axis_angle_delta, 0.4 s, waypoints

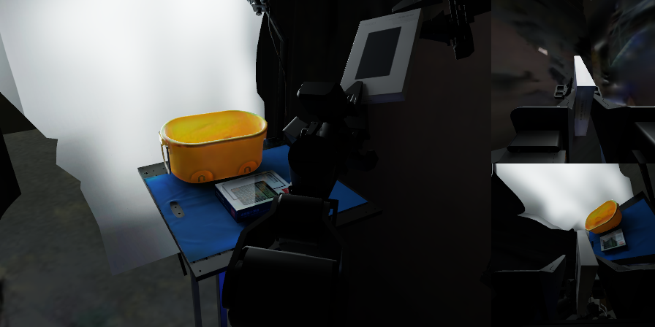R 219 -88 467, 70 60 -39, 8 -61 -79, 43. L 185 17 372, 36 -73 59, -6 61 79, 13. Camera -239 433 556, 78 -40 -48, -46 -89 0

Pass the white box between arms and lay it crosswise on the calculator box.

right position: 0.1 -0.1 0.0; rotation: -0.20 -0.02 -0.98 0.8; gripper: 4.4
left position: -0.1 0.0 0.1; rotation: -0.57 -0.66 -0.49 0.2; gripper: 0.0
